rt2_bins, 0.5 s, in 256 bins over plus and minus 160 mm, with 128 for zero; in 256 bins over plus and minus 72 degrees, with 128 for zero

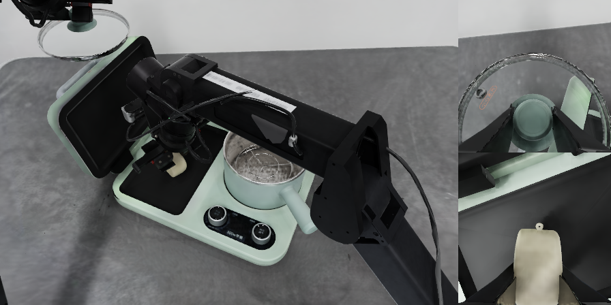R 374 115 94, 21 23 -95, 69 -73 -3, 28. L 513 251 315, 65 -7 -75, -10 -99 0, 30. Camera -40 17 629, 62 -2 -78, -3 -100 0

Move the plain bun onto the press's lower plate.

0 128 129 116 125 131 128 182 128 128 128 128 128 128 205
